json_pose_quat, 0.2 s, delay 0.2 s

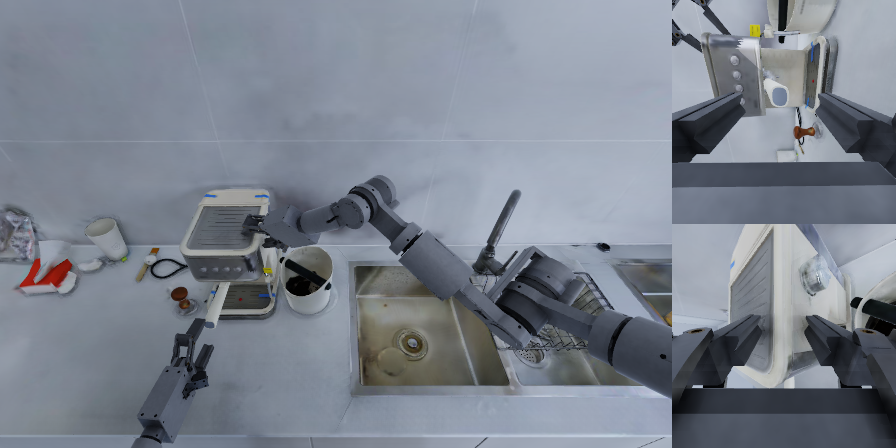R 663 195 430, 45 65 -62, 1 -70 -72, 49. L 471 297 312, 98 -9 -17, -17 1 -99, 74. Base. Camera 105 2 988, 73 0 -68, 0 -100 0
{"right": {"position": [0.663, 0.195, 0.430], "rotation": [0.381, -0.896, 0.086, -0.214], "gripper": 0.049}, "left": {"position": [0.471, 0.297, 0.312], "rotation": [0.436, -0.516, 0.563, -0.476], "gripper": 0.074}, "base": [0.000, 0.000, 0.000]}

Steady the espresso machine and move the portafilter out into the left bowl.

{"right": {"position": [0.663, 0.194, 0.430], "gripper": 0.046}, "left": {"position": [0.522, 0.294, 0.307], "rotation": [0.471, -0.487, 0.527, -0.512]}}
